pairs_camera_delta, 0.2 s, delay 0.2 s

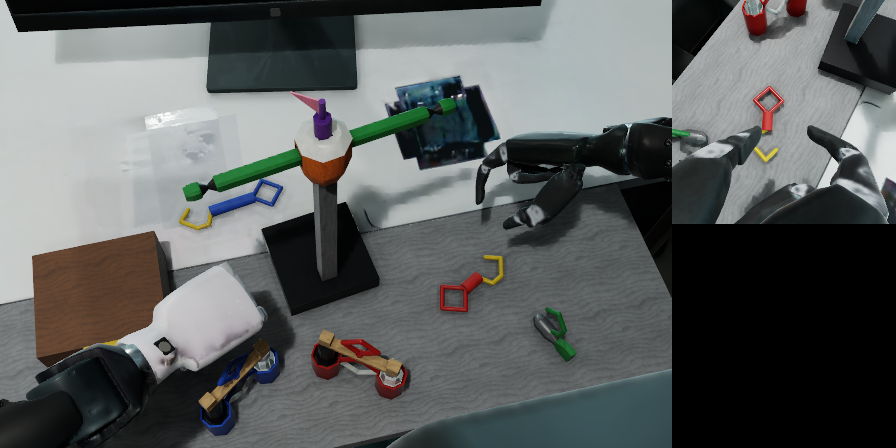R 186 -16 850, -47 73 49, -67 -66 34, 35, tips 3 85 174, 5 143 186, -7 91 119, -27 92 121, -46 95 119. L -108 114 803, 6 24 97, 85 -52 8, 0, tips 14 113 161, 16 140 167, 22 103 108, 41 105 108, 58 110 104. Camera 868, 0 -48 -88

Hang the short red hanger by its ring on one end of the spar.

R: position x=+6 y=+60 z=+63 rotation rx=+5.0 ry=+6.7 rz=-2.4 grip=-4 thumb thumb_x=+0 thumb_y=+1 thumb_z=+0 index index_x=+0 index_y=+0 index_z=+0 | L: position x=+0 y=+0 z=+0 thumb thumb_x=+0 thumb_y=+0 thumb_z=+0 index index_x=+0 index_y=+0 index_z=+0
